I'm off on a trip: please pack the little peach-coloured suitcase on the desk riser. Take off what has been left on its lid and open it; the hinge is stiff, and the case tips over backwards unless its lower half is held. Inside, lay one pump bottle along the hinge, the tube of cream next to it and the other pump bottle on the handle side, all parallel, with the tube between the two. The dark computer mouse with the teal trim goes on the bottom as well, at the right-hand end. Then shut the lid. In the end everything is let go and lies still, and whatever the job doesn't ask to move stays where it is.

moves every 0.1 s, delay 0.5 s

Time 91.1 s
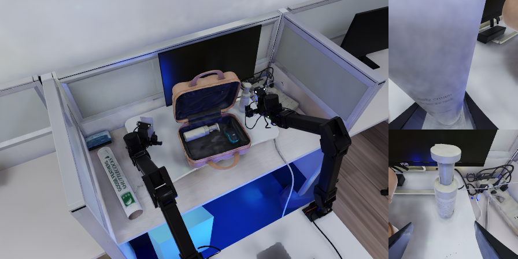C551 R579746494468542585593497537084 L449763457518532593598500481045

R495497502502498502500 L501483500
R496496502502498502500 L500480500
R498497502 L500478501503500501490
R498499501 L499476501503500502490
L499476501503500502490
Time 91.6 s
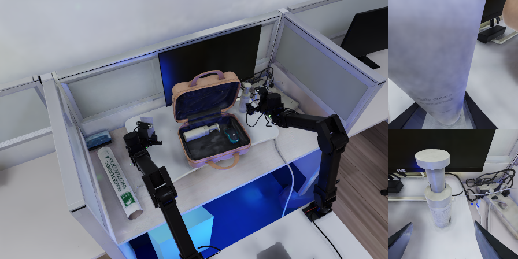C551 R579746495465540585592498539084 L449763457518534592598499481045

L500479501503501501490
L500482501503501501490
L500485501503501501490
L501486501503501501490
L500485501503501502490
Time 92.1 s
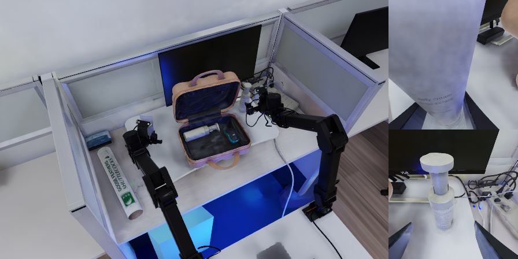C551 R578745496463538585592499540084 L449760457518535592598498481045

L500486501503501502490
L501488501503501501490
L501492500
L500496500
L499498500
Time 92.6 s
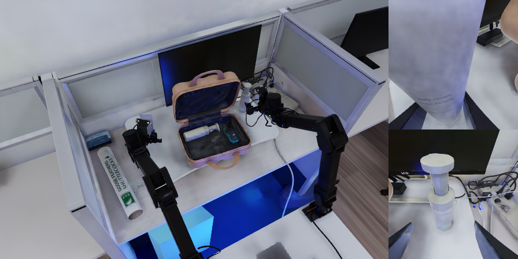C551 R578745496463538585592499540084 L449758457518535592598499481045

hold
hold
hold
hold
R492506510 L508492499497496495490
